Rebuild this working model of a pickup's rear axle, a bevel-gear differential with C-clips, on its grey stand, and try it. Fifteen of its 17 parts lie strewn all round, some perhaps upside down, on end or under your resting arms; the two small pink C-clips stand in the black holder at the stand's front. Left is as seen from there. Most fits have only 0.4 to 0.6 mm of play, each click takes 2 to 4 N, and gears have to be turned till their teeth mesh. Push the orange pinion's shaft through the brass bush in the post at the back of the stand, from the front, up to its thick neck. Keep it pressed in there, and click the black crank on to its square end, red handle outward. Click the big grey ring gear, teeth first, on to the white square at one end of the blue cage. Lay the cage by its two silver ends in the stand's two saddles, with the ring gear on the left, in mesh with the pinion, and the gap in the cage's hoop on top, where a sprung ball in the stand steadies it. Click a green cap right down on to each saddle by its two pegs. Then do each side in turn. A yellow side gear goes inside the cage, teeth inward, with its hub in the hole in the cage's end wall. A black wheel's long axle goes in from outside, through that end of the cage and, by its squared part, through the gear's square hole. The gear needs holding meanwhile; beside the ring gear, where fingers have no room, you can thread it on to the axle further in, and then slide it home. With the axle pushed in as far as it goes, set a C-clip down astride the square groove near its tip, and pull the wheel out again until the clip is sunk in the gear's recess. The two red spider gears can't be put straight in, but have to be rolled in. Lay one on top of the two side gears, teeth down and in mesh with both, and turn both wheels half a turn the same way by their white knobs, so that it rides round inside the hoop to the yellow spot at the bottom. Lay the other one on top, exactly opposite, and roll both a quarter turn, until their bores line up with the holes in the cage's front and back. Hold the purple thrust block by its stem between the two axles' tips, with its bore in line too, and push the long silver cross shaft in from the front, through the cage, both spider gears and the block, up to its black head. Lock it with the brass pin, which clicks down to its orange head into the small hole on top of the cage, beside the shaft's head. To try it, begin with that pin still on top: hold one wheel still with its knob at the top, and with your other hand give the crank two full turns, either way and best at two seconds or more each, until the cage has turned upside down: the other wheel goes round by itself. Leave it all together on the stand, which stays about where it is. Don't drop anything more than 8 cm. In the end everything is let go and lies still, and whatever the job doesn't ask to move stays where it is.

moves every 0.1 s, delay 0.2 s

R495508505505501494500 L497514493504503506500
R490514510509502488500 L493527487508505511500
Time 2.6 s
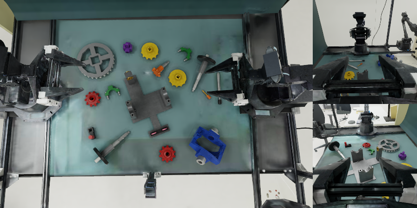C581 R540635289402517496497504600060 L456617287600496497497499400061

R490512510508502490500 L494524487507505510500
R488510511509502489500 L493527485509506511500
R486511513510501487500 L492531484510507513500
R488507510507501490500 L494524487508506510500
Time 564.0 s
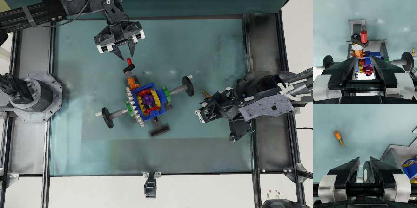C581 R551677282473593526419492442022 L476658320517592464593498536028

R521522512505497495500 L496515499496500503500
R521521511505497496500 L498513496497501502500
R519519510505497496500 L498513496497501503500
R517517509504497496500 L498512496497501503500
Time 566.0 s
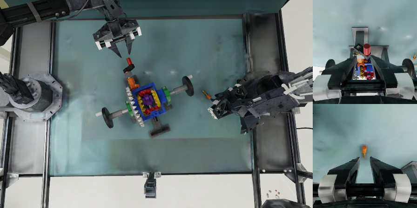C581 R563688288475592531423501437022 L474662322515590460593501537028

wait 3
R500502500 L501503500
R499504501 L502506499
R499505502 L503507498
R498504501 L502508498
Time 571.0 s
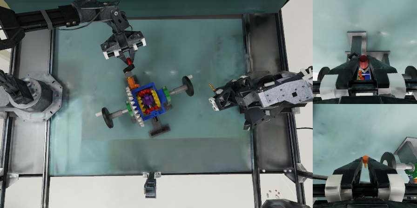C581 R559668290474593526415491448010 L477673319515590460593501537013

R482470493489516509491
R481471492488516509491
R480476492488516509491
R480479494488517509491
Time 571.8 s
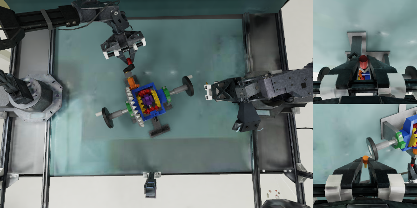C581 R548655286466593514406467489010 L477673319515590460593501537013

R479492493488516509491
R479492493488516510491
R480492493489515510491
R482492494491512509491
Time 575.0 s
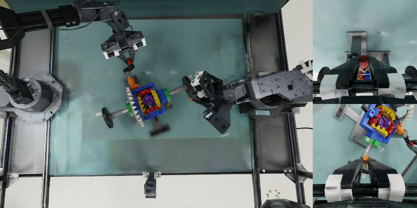C581 R530653280444583505435453559010 L477673319515590460593501537013

R484500492491513507491
R485501493491513507491
R485501492491513507491
R484501492491513507491
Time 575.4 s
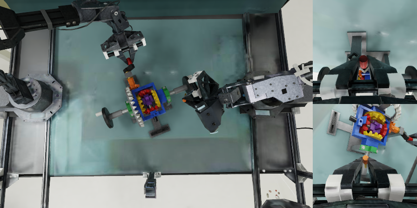C581 R524652278437578506455458579010 L477673319515590460593501537013

R484501492492513507491
R484500493492513507491
R484500493492513507491
R484499493492513507491
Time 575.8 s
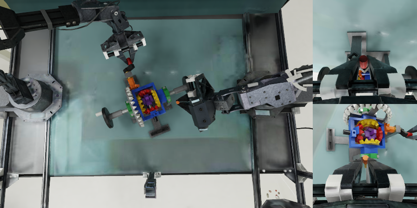C581 R519653276433574508473466590010 L477673319515590460593501537013

R484499493492512507491
R484499492492512507491
R484500493492513507491
R485501493492513507491
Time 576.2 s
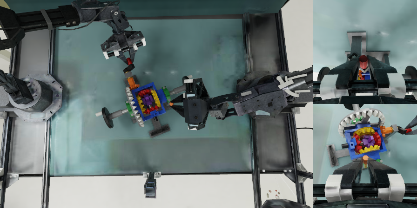C581 R514652275429569512495477597010 L477673319515590460593501537013

R485500493493513507491
R485499494493513507491
R486499494494512507491
R487500495494511507491
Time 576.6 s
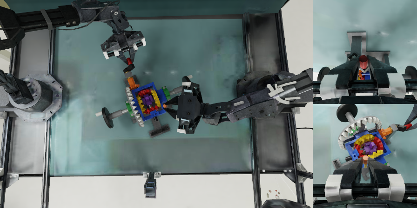C581 R507652273426564519518493598010 L477673319515590460593501537013

R486499494493513507491
R484498494493514507491
R489497495496509505491
R495502497500503503491
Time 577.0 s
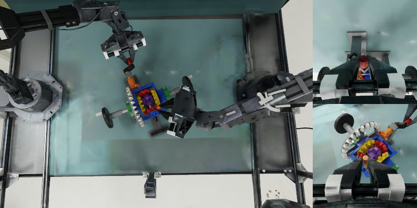C581 R502653271425561525536506593010 L477673319515590460593501537013

R498506499501501502491
R499509499
R500510499
R501511499503499499491
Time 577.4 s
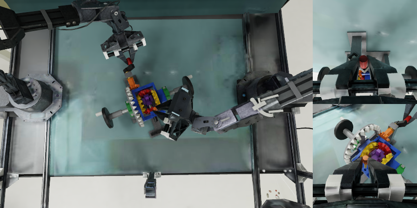C581 R500654271424559526539510592010 L477673319515590460593501537013

R502512500503500499491
R503512500
R503509500502499500491
R504506500503499500491
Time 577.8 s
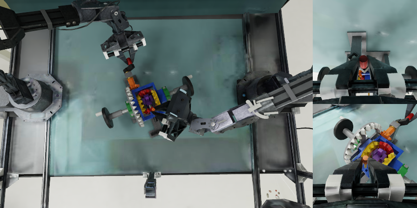C581 R500657270424559527540511591010 L477673319515590460593501537013

R504504500503498499491
R504504500503498499491
R504504501503499499491
R504504501503499499491
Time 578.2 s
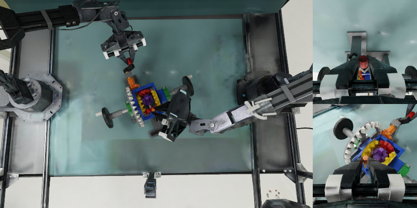C581 R500657270423559526540511591010 L477673319515590460593501537013

R503502500
R502501500
hold
hold
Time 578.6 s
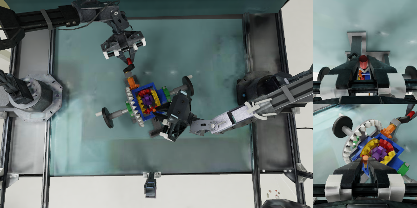C581 R500658270424559527539509592010 L477673319515590460593501537013

hold
R500500500501500501491
R501501500502500501491
R501502499502500502491
R501503499502500502491
R501504500502501502491
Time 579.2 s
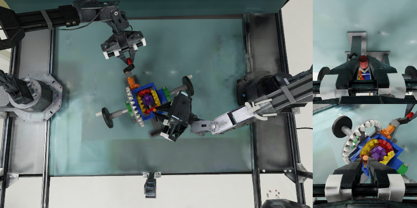C581 R501658270422557528539508592010 L477673319515590460593501537013

R502505499502501502491
R501504499
R500503500
R500502501
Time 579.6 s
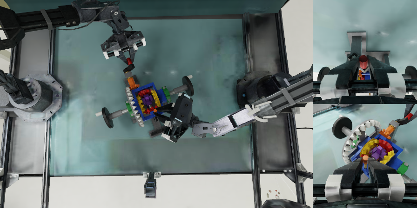C581 R501659270421554529539507592010 L477673319515590460593501537013

R500502501
R500502501
R500502501
hold
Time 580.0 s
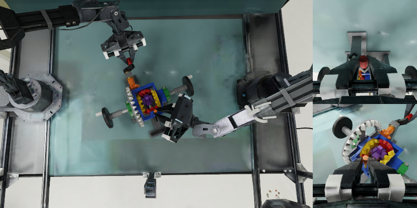C581 R501659270421554529539507592010 L477673319515590460593501537013

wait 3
R500501500
R500503500
R500505500
R500506500
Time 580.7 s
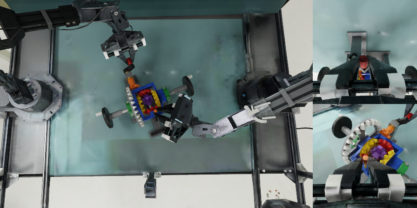C581 R501660270422554530539507592010 L477673319515590460593501537013

R501506499
R501507499
R501507500
R501507500
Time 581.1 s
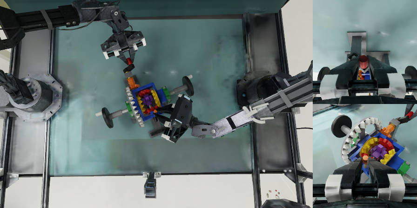C581 R501661270421554530539507592010 L477673319515590460593501537013

R501507500
R501507499
R501506500
R501504501
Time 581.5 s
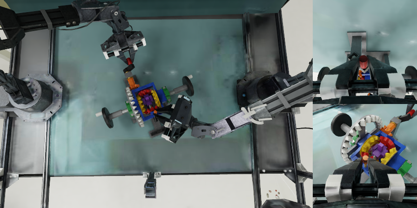C581 R501663269421554530539507592010 L477673319515590460593501537013

R501503500
R501503501
R501503501
R501502501
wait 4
R500502500
R499503499
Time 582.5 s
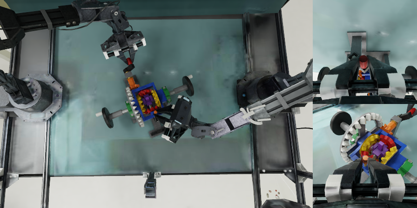C581 R501664269421554530539506592010 L477673319515590460593501537013

R499506499
R499507499
R500508500
R500500500500500500491
R500500500
hold
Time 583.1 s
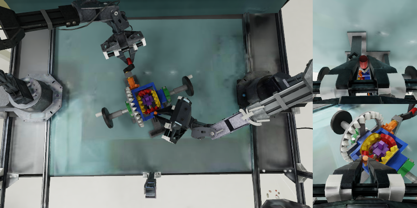C581 R501664269421554529538506592010 L477673319515590460593501537013

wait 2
R500500499501500500491
R500500500502500501505
hold
R501500500503500501500
R501500500503500501500
hold
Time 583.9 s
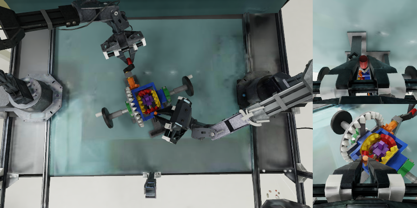C581 R501665269421553530538505592010 L477673319515590460593501537013

hold
R500498500
R500498500
R500497499
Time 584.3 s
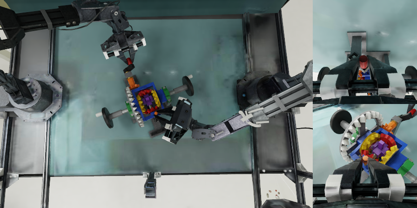C581 R502665269421552531538503592010 L477673319515590460593501537013

hold
R499500500
R498501499
R499504499
